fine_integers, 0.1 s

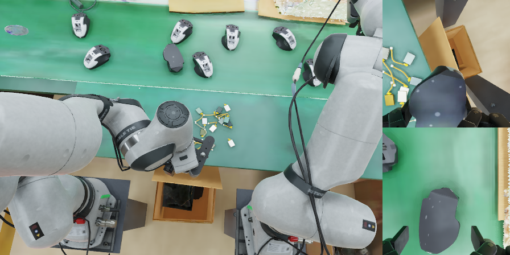R 681 -618 78, -1 1 -100, 99 -10 -1, 89. L 147 6 85, -9 -1 -100, -93 36 8, 73. Camera -28 -47 975, 31 2 -95, 8 -100 0
68118,-61847,7781,-23282,-20956,-11,8920,14700,624,8483,17348,-25285,-657,7259

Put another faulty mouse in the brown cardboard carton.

68263,-61649,7694,-23313,-20917,34,8920,14671,659,8477,17356,-25279,-653,4452
